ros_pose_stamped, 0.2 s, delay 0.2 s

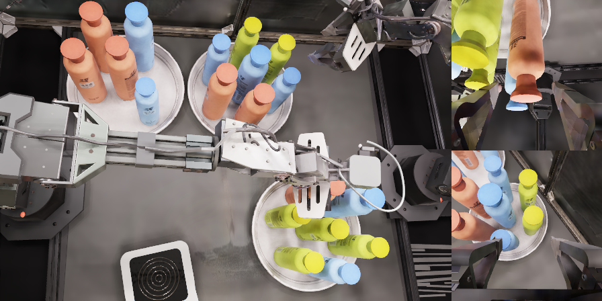R 254 -122 258, 31 46 -83, 83 -56 0, 65. L -24 -114 216, -7 -63 -77, 99 -11 0, 64. Camera -109 192 846, 23 -18 -96, -5 -98 17
right_pose: {position: {x: 0.2538, y: -0.1224, z: 0.2578}, orientation: {x: -0.845, y: -0.448, z: -0.257, w: 0.137}}
right_gripper: {position: 0.0653}
left_pose: {position: {x: -0.0238, y: -0.1144, z: 0.2162}, orientation: {x: 0.701, y: 0.627, z: -0.252, w: 0.227}}
left_gripper: {position: 0.0643}

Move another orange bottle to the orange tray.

right_pose: {position: {x: 0.2538, y: -0.1224, z: 0.2578}, orientation: {x: -0.846, y: -0.447, z: -0.256, w: 0.137}}
right_gripper: {position: 0.0655}
left_pose: {position: {x: -0.0271, y: -0.1454, z: 0.2036}, orientation: {x: 0.699, y: 0.629, z: -0.251, w: 0.229}}
left_gripper: {position: 0.0249}
